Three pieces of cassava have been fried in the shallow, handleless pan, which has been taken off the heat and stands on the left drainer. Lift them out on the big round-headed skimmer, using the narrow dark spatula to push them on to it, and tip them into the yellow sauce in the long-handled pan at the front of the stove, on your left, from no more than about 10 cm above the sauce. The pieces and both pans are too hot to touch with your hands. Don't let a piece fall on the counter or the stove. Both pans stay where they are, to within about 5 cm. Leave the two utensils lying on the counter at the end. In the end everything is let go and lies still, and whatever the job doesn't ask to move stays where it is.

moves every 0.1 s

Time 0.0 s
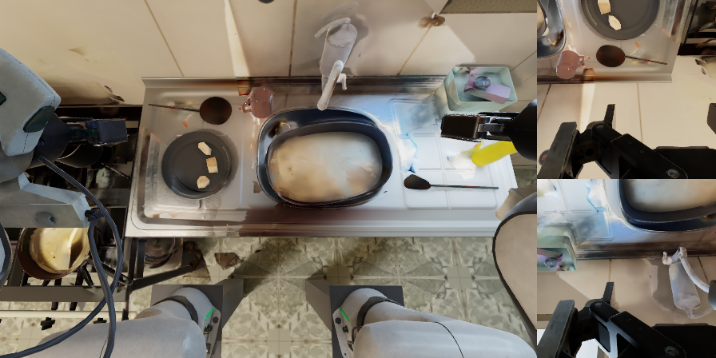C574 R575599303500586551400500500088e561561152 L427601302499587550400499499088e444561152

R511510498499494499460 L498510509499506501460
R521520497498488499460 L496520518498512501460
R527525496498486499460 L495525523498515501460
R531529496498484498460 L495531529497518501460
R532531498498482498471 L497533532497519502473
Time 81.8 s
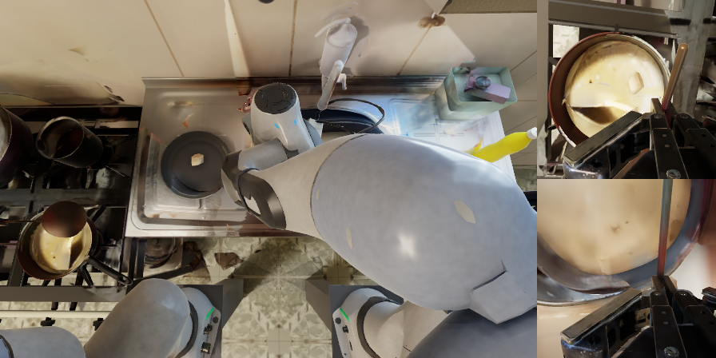C574 R499685309500600496483496402006e537540235 L317683273487599506489493599007e406544233

L532496519505506499493
L533496520505506499493
L538497526505507499493
L533497521505505499493
L534497522505506499493
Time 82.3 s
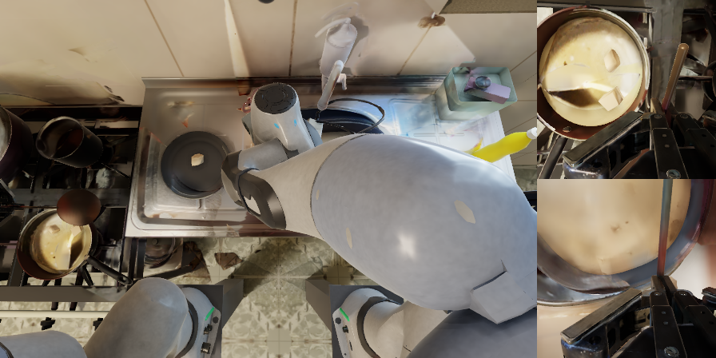C574 R499685309500600496483496402006e537540235 L326682283490599511496489599007e409542233

L535497523505506499493
L539497528506507499493
L533497521505505499493e511494493
L534497522505506499493e511494493
L534497522505506499493
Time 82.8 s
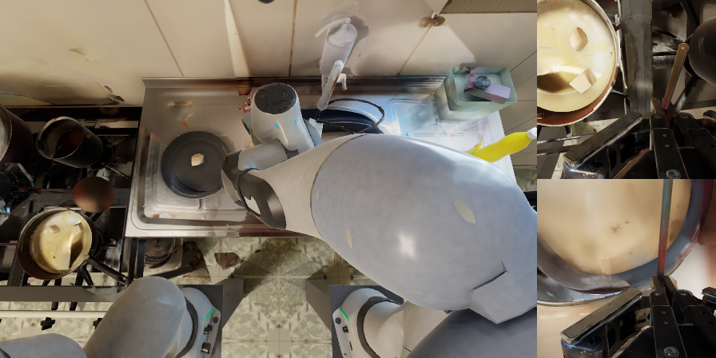C574 R499685309500600496483496402006e537540235 L336681294494599516505484599007e411541233

L536497524505506499493
L529498516504505500493
L531498518504505500493
L533497520504506499493
L537497525505507499493
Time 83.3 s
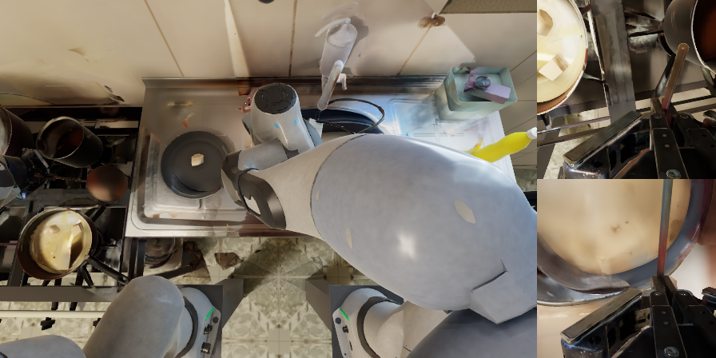C574 R499685309500600496483496402006e537540235 L345681304497598520512480597007e412541233

L531497519504505499493
L532497520504505499493e506497497
L533497522504505499493e505497496
L536498525505506499493
L527500516504504500493
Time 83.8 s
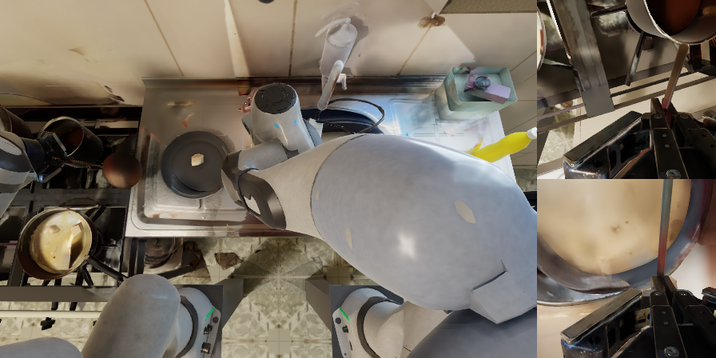C574 R499685309500600496483496402006e537540235 L356679316502597525520476595007e413541234

L527502517504504499493
L529503521504504499493
L533503526505506498493
L526504521504504498493e492503500
L527505524504505498493e487505500
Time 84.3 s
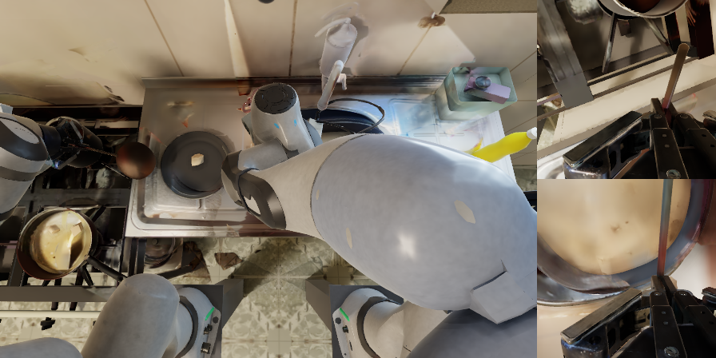C574 R499685309500600496483496402006e537540235 L367677325505596528527472592007e414541235

L527506527505505498493
L529507531505505498493
L522507525504504498493
L524507528503503498493e480510505
L526507530503502498493e480511507
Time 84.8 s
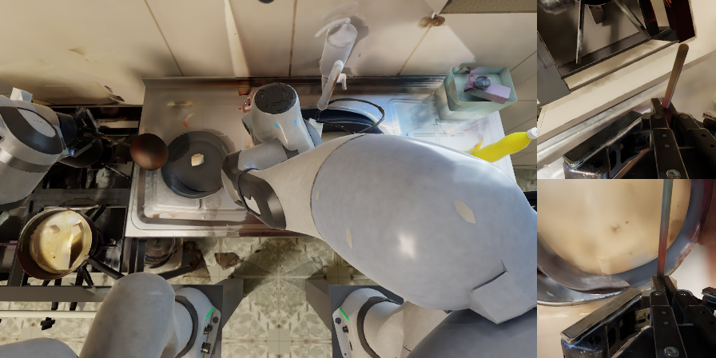C574 R499685309500600496483496402006e537540235 L376677334508595530533469589007e411542236

L532507535503501498493
L525507529503501498493
L528508529503500498493
L531509531
L536509534
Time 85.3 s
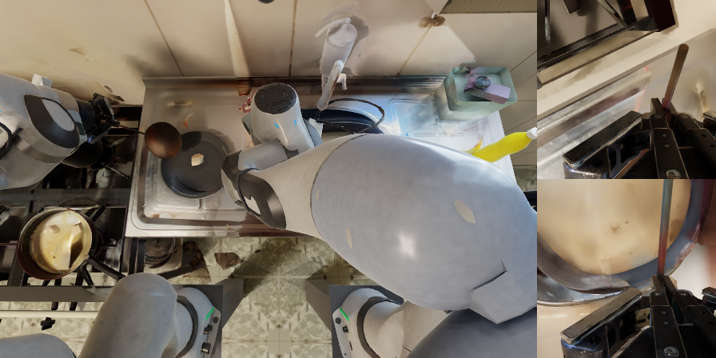C574 R499685309500600496483496402006e537540235 L386677343510594532535467588007e409544239

L528509527
L529509528
L529510528
L529511530
L526511526
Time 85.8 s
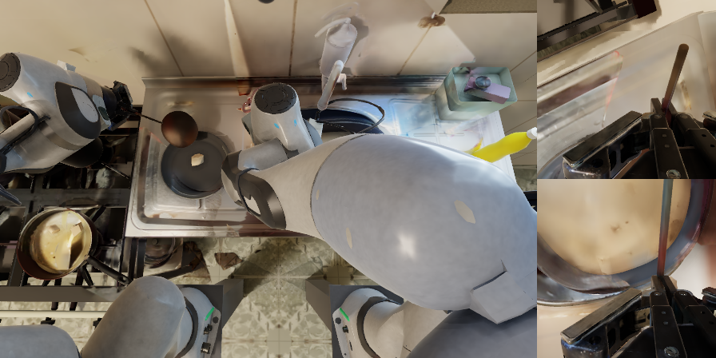C574 R499685309500600496483496402006e537540235 L397678353510594532535467588007e410546245

L518516517
L509522507
L502521502
L501523499
L502523499
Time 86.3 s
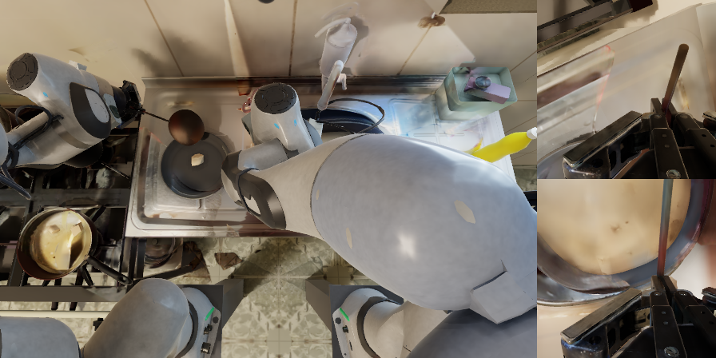C574 R499685309500600496483496402006e537540235 L400682355511594532534466588007e410548248

L504522499
L505518499
L506516499
L506515498
L505516497
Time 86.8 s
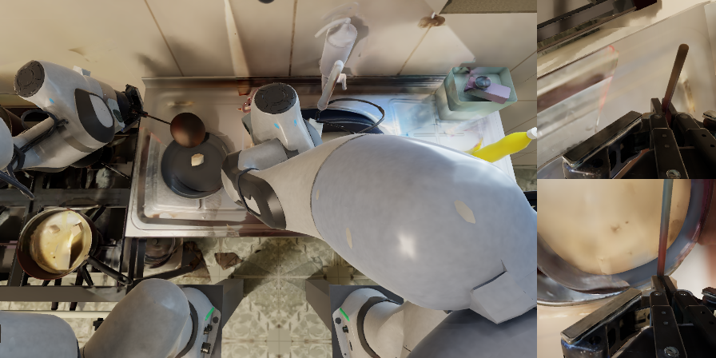C574 R499685309500600496483496402006e537540235 L400686355511594532534466588007e407550250

L505517496
L505517496
L505515496
L506512497
L506510497
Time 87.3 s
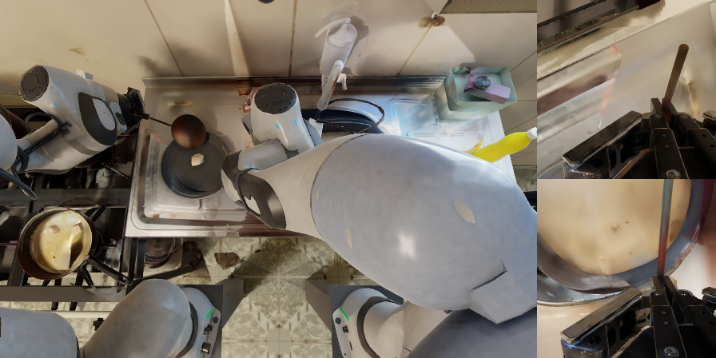C574 R499685309500600496483496402006e537540235 L400688354511594532534466588007e407551251

L505508497
L505508497
L505508497
L505507497
L504506497
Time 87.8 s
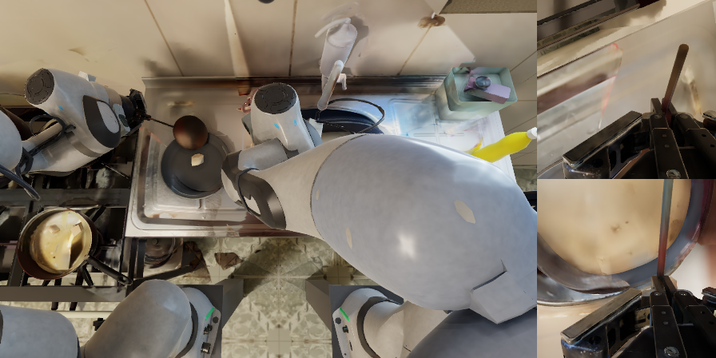C574 R499685309500600496483496402006e537540235 L401690354511594533534466588007e407552252

L502503498
hold
L498499500
L498498500
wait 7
R487501492498505501495
R474504483496509502495
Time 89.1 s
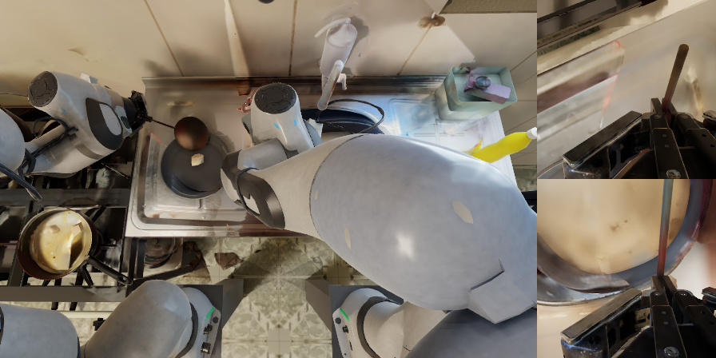C574 R497685309499600496481496402006e536540235 L401691354511594533533466588007e407552253

R471504481495510502495
R466506476494512502495
R463506474493514502495
R469505478494512501495
R467505477494513501495 L502501498498500500493
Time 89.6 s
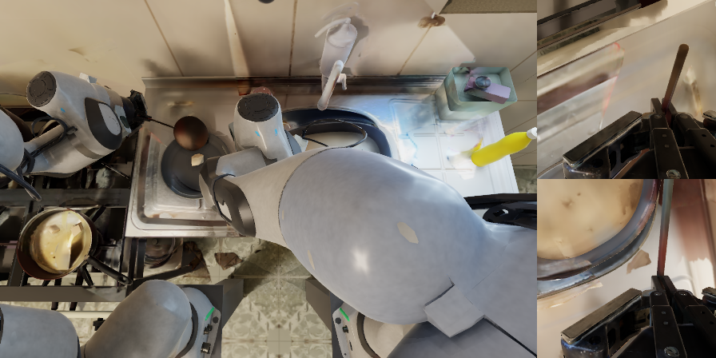C574 R485687301494599490468488406006e532541235 L401690354510594533533465588007e407552252

R465505476493514502495 L502503496
R469504478494513502495 L502504496497500499493
R468505477493513502495 L502505495497500499493
R470504478494513501495 L502505494496500499493
R471504479494512501495 L501505495496500499493
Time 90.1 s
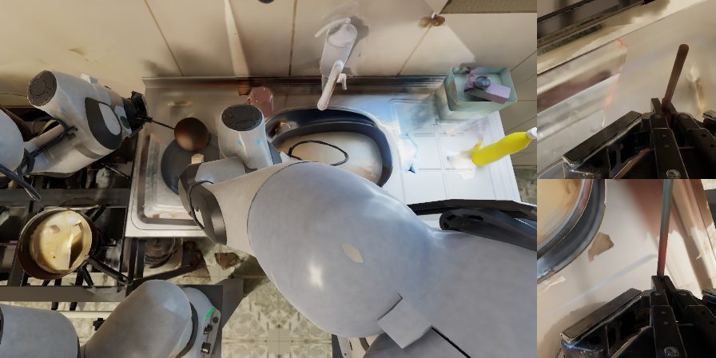C574 R474689294488598484457481412006e528543234 L401691353511594532534466588007e407552252

R478503484495509500495 L501504496497500500493
R487506491496506500495 L500505495497499500493
R494510498498504499495 L500507494496499500493
R498513502498503499495 L500508493495499500493
R499513503 L501508494495500500493
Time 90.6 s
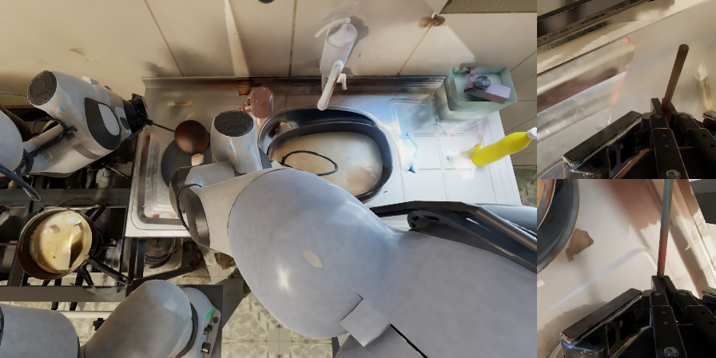C574 R469692290486597482451477416006e524545234 L401692351512595529533469589007e407552252

R499513504 L502507495496500500493
R499508503 L502505498497500500493
R499507504 L502505498497500500493
R499506504 L502506497496500500493
R499507504 L502506497496500500493
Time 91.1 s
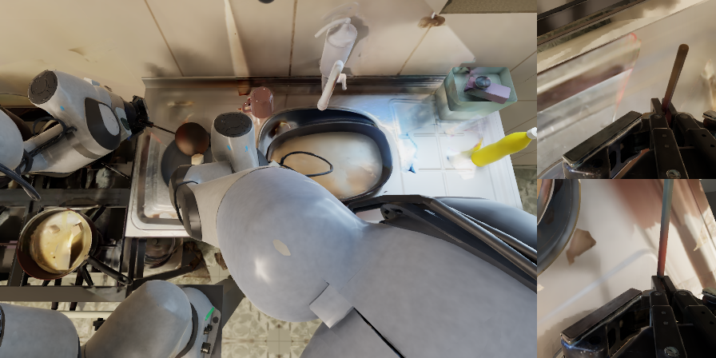C574 R468696291487597481450477416006e520547236 L402693350512596526533471590007e407552253

R500507504 L502506497496500500493
R500505503e501502507 L501505498
R500502502 L501505499
R500500502 L501504499
R501498503 L501504500
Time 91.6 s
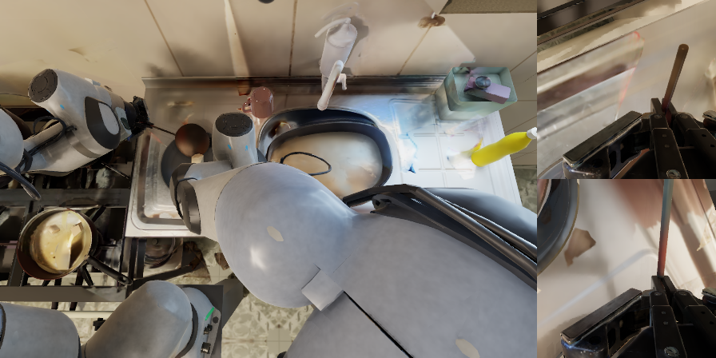C574 R468698292487597480450476417006e519549238 L402694349512596525533472590007e407552253

R501498503 L501504500
R501498502 L501504500
R501498501 L502503500
R502498500 L501503499
R502498500 L501502499
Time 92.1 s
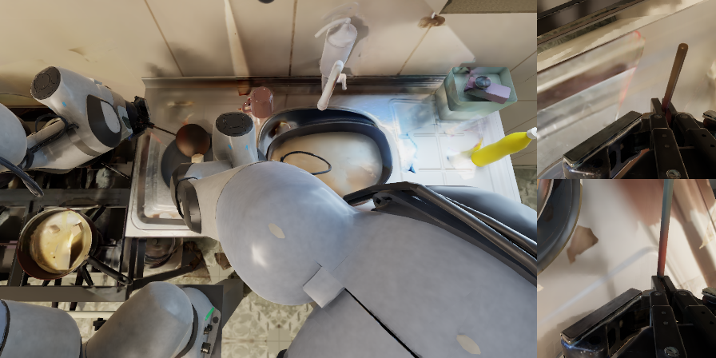C574 R468698292486597481450477417006e520549238 L402694349512597523533474591007e408552254

R502498499 L500502499
R501498499
R500498498
R500498498
R500498498
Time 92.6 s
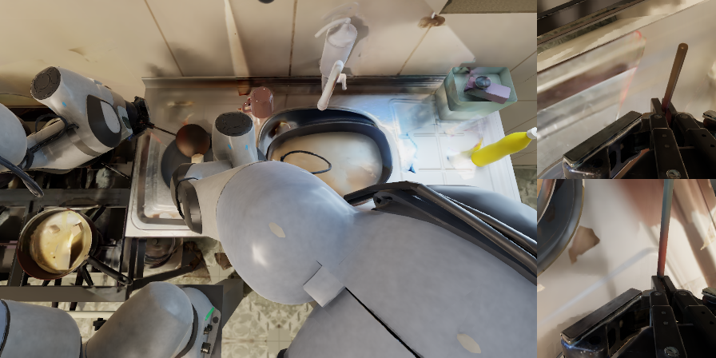C574 R468698293487597481450477416006e520549238 L402695349512597523533474591007e408552254

R500498499
R501498499
R501498499
R500498503501500501495
R499499506501501502495
R499500509
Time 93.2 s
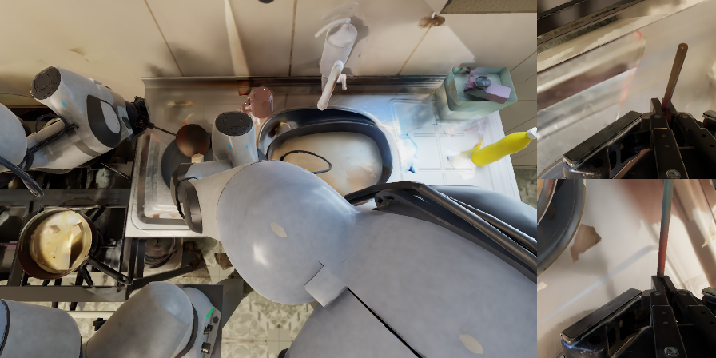C574 R468698294487597482450478417006e520549238 L402695349512597523533474591007e408552254

R498501511
R497501513
R495501514
R494503514
R495505514
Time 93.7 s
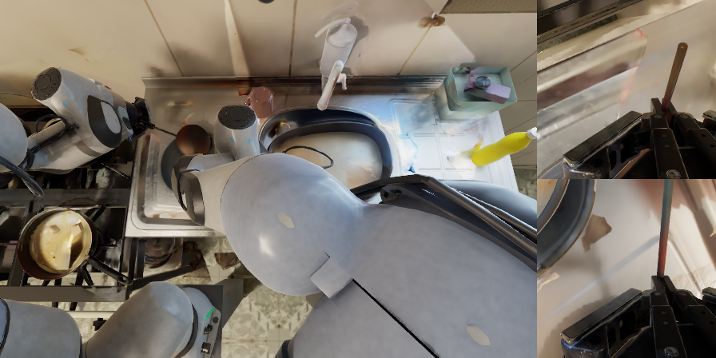C574 R468696298485597484448478417006e521549239 L402695349512597523533474591007e408553254

R495506514
R495508514499497500495
R496508515499497500495
R496507515498497499495
R496506515498497499495
